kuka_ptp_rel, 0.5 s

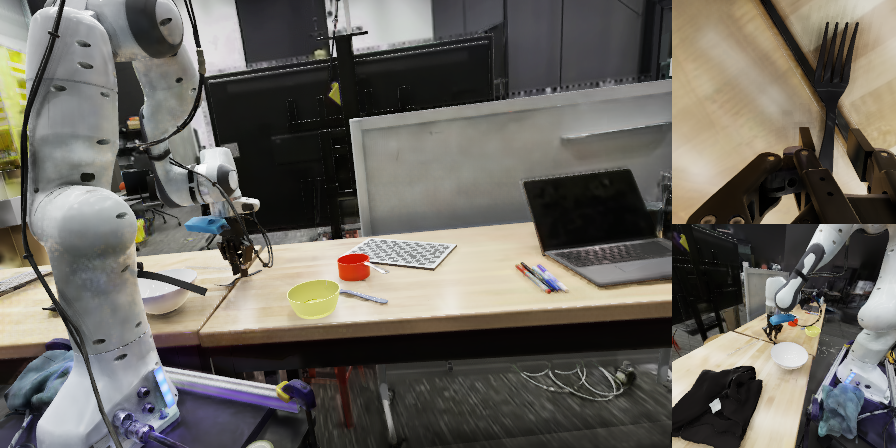R joints -25 12 33 -142 -14 151 38, 467 81 23, -1 -1 -100, 30 95 -1, 32. Camera -394 -567 395, 90 35 -25, 33 -93 -12

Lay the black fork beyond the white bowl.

PTP_REL {A1 0.38, A2 0.71, A3 -0.51, A4 0.15, A5 -0.57, A6 0.38, A7 0.37}
GRIP(0.4)
